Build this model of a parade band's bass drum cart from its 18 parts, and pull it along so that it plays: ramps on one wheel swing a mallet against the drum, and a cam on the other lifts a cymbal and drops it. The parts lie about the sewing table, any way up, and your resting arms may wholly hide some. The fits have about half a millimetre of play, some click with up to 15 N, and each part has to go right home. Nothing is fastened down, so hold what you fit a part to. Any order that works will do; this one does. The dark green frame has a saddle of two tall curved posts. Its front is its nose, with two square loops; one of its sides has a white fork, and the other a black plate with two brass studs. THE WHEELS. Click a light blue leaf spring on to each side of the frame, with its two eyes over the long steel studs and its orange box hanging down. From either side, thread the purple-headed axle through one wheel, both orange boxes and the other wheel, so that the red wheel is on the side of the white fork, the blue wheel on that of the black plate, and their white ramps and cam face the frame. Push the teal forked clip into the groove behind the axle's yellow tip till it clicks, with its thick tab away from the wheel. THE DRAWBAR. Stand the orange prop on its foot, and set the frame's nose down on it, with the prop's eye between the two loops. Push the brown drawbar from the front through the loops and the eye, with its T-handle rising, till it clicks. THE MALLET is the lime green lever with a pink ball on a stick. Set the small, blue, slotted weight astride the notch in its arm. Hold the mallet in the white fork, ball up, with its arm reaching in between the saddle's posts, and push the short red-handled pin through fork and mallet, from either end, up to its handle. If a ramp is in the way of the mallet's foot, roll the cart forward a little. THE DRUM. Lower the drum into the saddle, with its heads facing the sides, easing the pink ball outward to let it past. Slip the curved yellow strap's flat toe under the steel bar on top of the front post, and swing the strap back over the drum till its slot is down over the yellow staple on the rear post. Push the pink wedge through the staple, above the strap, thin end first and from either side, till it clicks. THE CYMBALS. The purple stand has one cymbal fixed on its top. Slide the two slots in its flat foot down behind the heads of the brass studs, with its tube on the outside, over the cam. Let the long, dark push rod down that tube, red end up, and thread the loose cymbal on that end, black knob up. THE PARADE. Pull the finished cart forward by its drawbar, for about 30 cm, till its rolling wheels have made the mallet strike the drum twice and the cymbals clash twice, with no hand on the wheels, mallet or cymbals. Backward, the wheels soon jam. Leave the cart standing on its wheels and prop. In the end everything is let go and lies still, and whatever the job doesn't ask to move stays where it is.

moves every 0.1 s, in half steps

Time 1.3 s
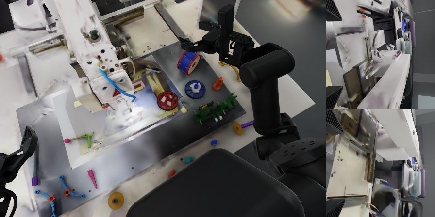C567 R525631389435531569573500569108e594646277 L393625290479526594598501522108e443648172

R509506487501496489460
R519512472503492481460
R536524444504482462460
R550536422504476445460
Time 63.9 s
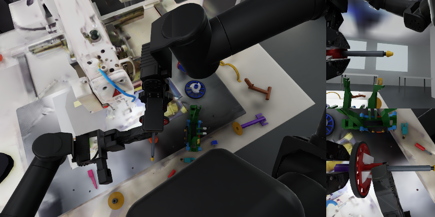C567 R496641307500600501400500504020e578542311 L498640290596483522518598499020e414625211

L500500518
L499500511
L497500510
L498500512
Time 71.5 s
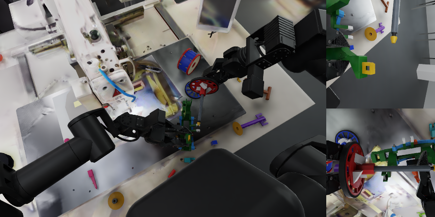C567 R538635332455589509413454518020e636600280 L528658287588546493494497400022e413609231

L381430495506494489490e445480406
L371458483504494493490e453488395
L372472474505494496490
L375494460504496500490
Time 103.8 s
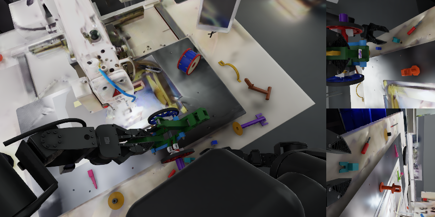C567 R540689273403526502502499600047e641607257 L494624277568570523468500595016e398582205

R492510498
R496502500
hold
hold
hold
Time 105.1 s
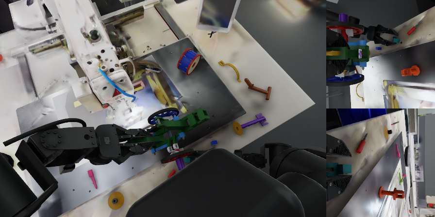C567 R528693272403526501501500600035e639615254 L494624277568570523468500595016e398582205

R476504499
R482502500
R491502500
hold
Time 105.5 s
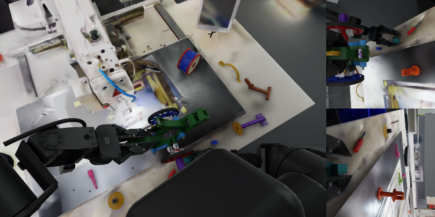C567 R524693273403526501501499600035e638617254 L494624277568570523468500595016e398582205

R501500498500498500466
R501500498500498500466
R500500500500498500476
R500500500500500500483
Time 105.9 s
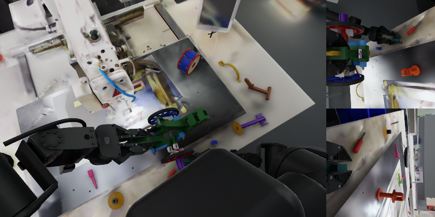C567 R524693272403526500500500600018e637617254 L494624277568570523468500595016e398582205

R502502501500500500483
R500502500500500500483
R501500498
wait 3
R500490500
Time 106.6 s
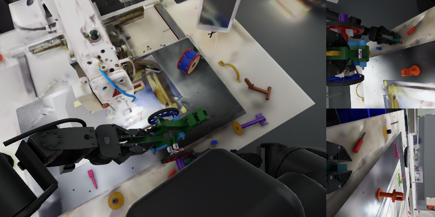C567 R524693272403526500500500600018e638616254 L494624277568570523468500595016e398582205

R500478500
R495458506491498500490
R488446510482498500490
R474446520466494500490
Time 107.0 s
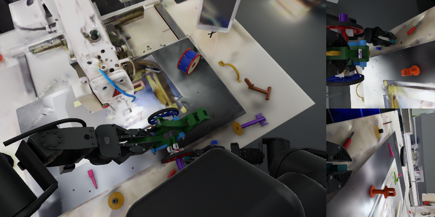C567 R523685274403526497500511599018e639610261 L494624277568570523468500595016e398582205

R462454525449492498490
R451454538442490499490
R447452540438490502490
R446454547438492502490
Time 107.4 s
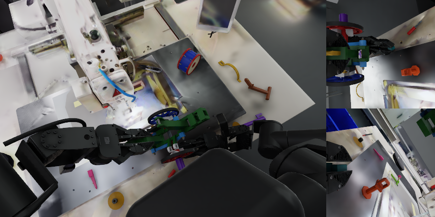C567 R514678281404522480495554584018e637608271 L494624277568570523468500595016e398582205

R445454550436492501490
R443452554438492502490
R442452555438492502490
R442452555438492502490 L510516494498502504490
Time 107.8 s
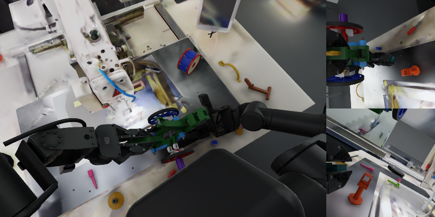C567 R505672288406512468493585553018e631615277 L494624277568570523468500595016e398582205

R443452558438494502490 L517532489496506507490
R445454557441494501490 L538568475492514516490
R450458553442494499490 L551594468491516522490
R471468534457496500490 L561606460490520524490
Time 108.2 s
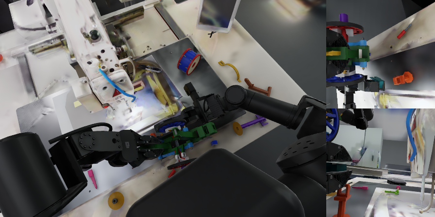C567 R495662298408494461492600505018e617627286 L502638274561578515476500597016e401584218

R490480515470496500490 L559608461492522525490
R508494497484498501490 L537588476493518521490
R514498491 L512564490496514516490
R511500492 L480532517500506509490
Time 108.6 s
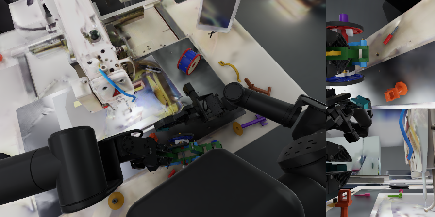C567 R496661297408490461491599495018e614628287 L508654271551586506487501599016e408588232

R504500497 L462512525
L461502527
L472500519
L488500505
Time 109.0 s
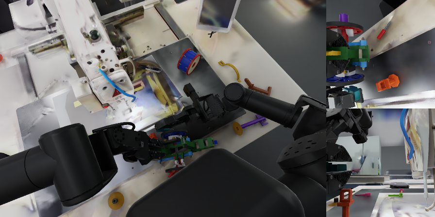C567 R496661297408490461492600495018e615628287 L502654275551586506487501599016e406587229

L494500503
hold
hold
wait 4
R499502497503504499490
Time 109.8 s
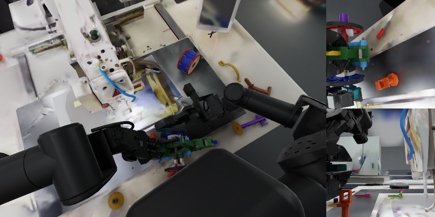C567 R496661297408490461491599495018e615628287 L502654276551586506487501599016e406586229

R500502496506508501490
R505502491
R506504492
R507502495
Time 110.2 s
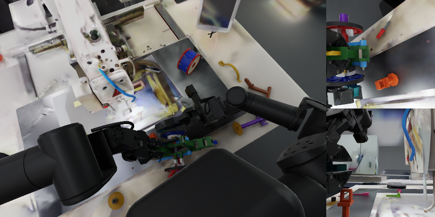C567 R497661296407490464490600498018e618627284 L502654276550586506487501599016e406586229

R512502495
R513502498
R513504500
R514502503
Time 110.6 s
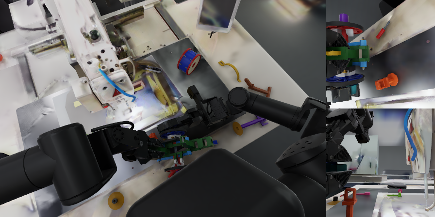C567 R499661296407490464490600498018e619626284 L502654276550586506487501599016e406586229

R514502503
R515504501
R515504501
R512502502
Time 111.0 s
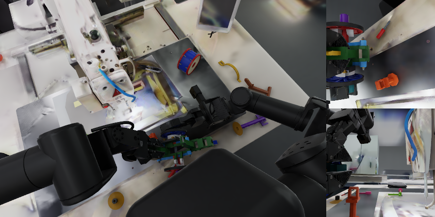C567 R502662296407490464490600498018e620625284 L502654276550586506487501599016e406586229

R511502501
R511502501
R506502501
hold
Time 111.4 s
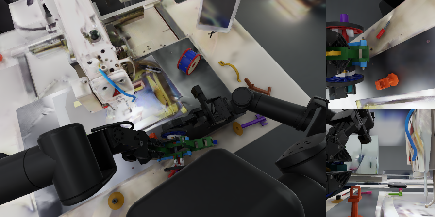C567 R503662296407490464490600498018e621624284 L502654276550586506487501599016e406586229

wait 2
R502500501500500500514
R502500501500500500512
R502500501500500500510
hold
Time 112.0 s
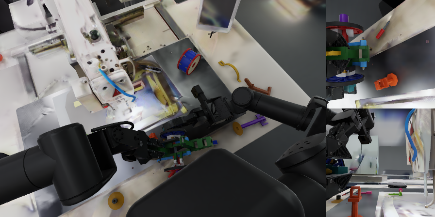C567 R503662296407490464490600498028e621624284 L501654276550586506487501599016e406586229

hold
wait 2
R510502503
R519502507
R537504515
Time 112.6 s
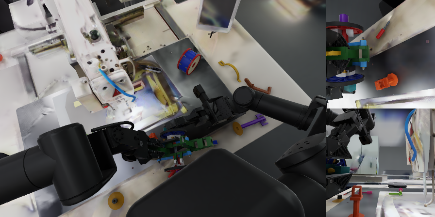C567 R506662297407490464490599498028e622622284 L502654276550586506487501599016e406586229

R552504521
R568496529499500497500
R580486533497500496500
R591474538496500495500 L497480496
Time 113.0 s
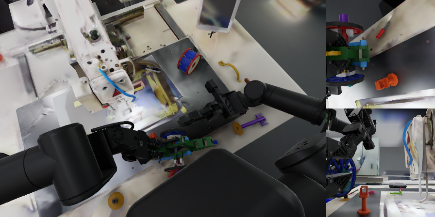C567 R521659303407490464490599496028e627614285 L502654275550586506487501599016e406585229

R598468537494500495500 L496460495
R595466538497500494500 L491416495500500504490
R592470536497500494500 L488384494499498506490
R568478526 L482364495500498513490
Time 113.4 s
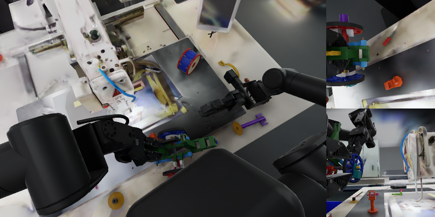C567 R539652310407491464493600493028e631602287 L499637272547588503486504599016e407575229

R547486518 L473362495496494521490
R521494507 L451388481494490529490
R505500503 L427414471495486531490e523382465
L404468468496480534490e509410448
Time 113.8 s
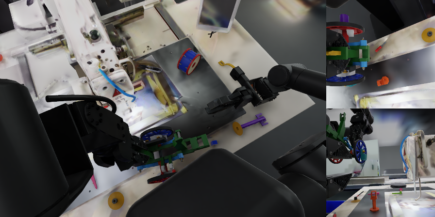C567 R543651312407492464494600493028e632598288 L488618266530595501478506597016e411555229

L388508473497474537490
L398560497495472536490
L418588518496472534490
L432610539495476527490e525488533
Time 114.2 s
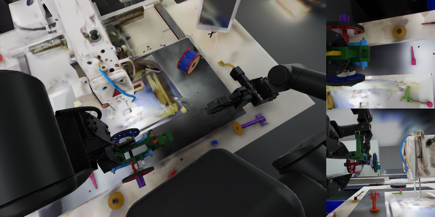C567 R543651312407492464494600493028e632598288 L470630268506600503459500591016e413549227

L443616545495482518490e518508539
L450608539498490512490
L462600525497496505490
L482570509
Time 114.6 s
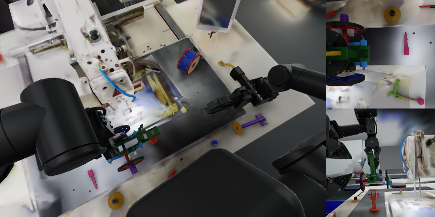C567 R543651312407492464494600493028e632598288 L462649276499600504454496589016e414554233

L491544500e503500506
L495520497e508484502
L489504499
L494500499
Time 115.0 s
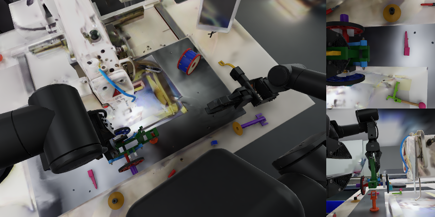C567 R543651312407492464494600493028e632599288 L461654276500600503453498588016e414554233

L496500498
L496500498
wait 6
L501498503
L503498504
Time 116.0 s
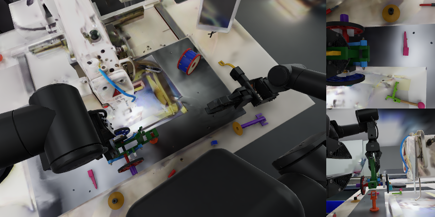C567 R543651312407492464494600493028e632599288 L461654276499600502454498589016e415554234

L503500504
L501502503e511482501
L502508501e511480501
L500510500
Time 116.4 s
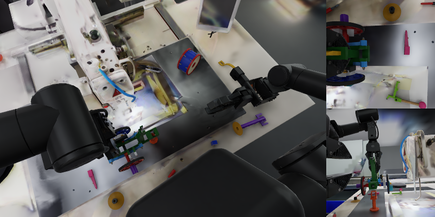C567 R543651312407492464494600493028e632599288 L461655277499600503454497589016e416551234

L498512499
L501512498
L502512501
L502514501
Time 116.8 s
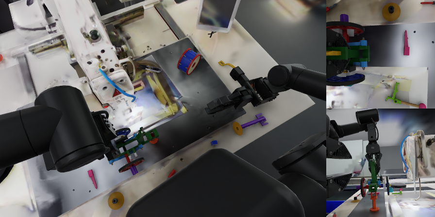C567 R543651312407492464494600493028e632599288 L461657276499600502454498589016e416552234

L502510501
L500504500e505494503
Le505492503
hold
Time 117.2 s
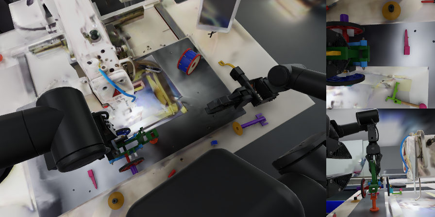C567 R543651312407492464494600493028e632599288 L461658277499600503454497589016e416552235

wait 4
L500500500
L500502500
L500504500
L498508499
L497512501
L497514501
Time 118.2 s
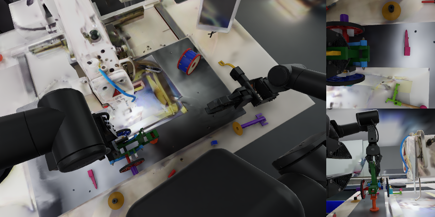C567 R543651312407492464494600493028e632599288 L461659276500600502454498589016e416553235

L499514502
L499512502
L499512502
L499514502
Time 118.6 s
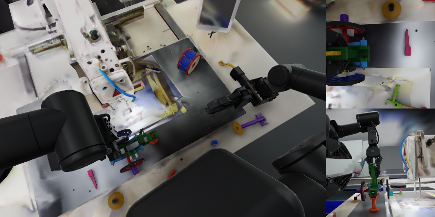C567 R543651312407492464494600493028e632599288 L461662276500600502454498589016e416554236

L499514502
L497510501
L497504501
hold
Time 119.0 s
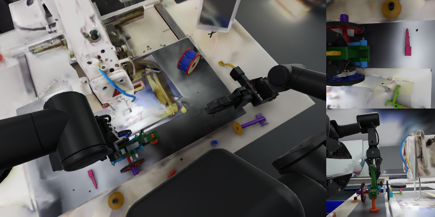C567 R543651312407492464494600493028e632599288 L461663276500600502454498589016e416555236

hold
R517506507506500497514
R533512515515500492514
R568524531532500483511
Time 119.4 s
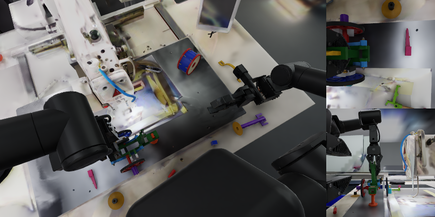C567 R548653314407498464497600502040e633593289 L461663276500600502454498589016e416555236

R593532542543500477500
R609540546550500474500
R617546543551500472500
R624548544550500469500
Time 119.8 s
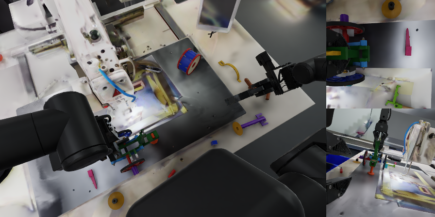C567 R568660324409526469513592538042e631574292 L461663276500600502454498589016e416555236

R622542548551502470500
R621540554555502472500
R619538553554500474500
R619538553552500473500
